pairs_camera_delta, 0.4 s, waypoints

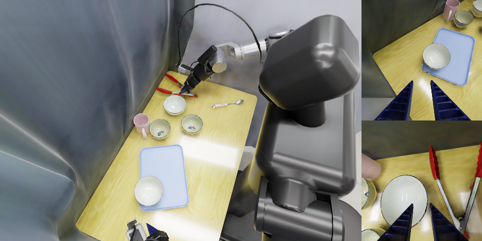R 2 -162 1135, -65 41 64, 30 -64 71, 31. L -123 351 665, -38 -20 90, 86 -43 26, 33. Camera 997, 0 -51 -86

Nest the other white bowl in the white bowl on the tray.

R: position x=+2 y=-6 z=+6 rotation rx=+0.0 ry=+0.0 rz=+0.2 grip=+1 | L: position x=+0 y=+0 z=+0 rotation rx=+0.1 ry=+0.0 rz=+0.0 grip=-1
